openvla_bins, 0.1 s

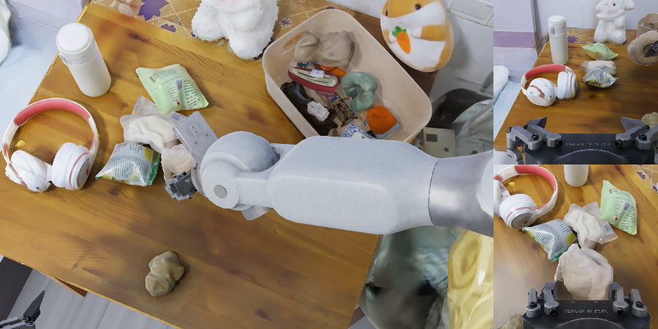R -98 13 1070, -29 1 96, 77 -59 24, 63. L -355 177 968, 24 -53 81, 96 27 -10, 102. Camera 1156, 0 -35 -94

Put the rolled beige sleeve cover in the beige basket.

135 127 127 125 130 121 59 128 128 128 128 128 128 255
